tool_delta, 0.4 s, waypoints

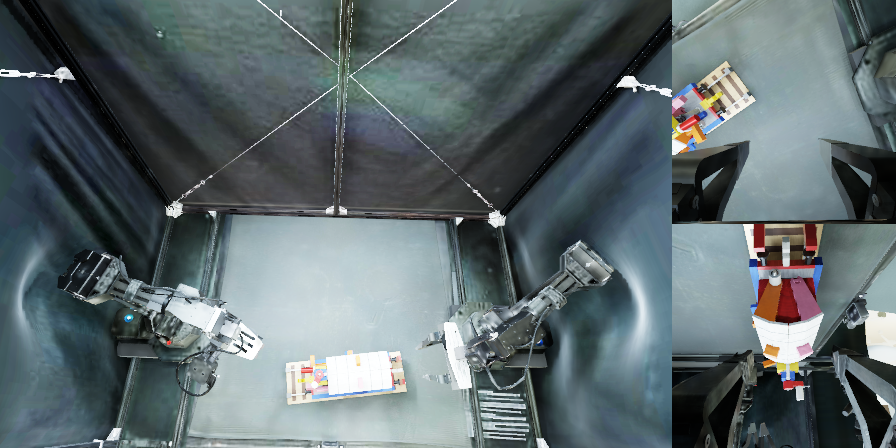R 249 1016 118, -55 83 -6, 10 -1 -99, 61. L -206 959 159, 3 100 -2, -88 4 48, 61. Camera 1235, 2 89 45, 100 -2 0

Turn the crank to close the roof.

done
